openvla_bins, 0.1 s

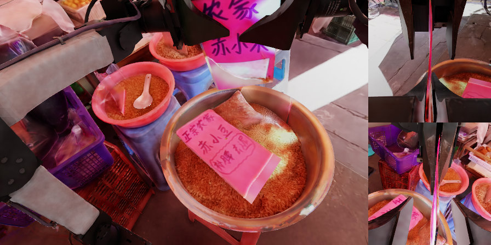R 111 -176 357, -97 -5 26, 15 -91 39, 56. L 73 -177 384, 95 8 -29, -20 89 -41, 2. Camera 1057, -20 -59 -78

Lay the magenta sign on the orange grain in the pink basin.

129 128 127 128 128 128 166 127 128 128 128 128 128 0
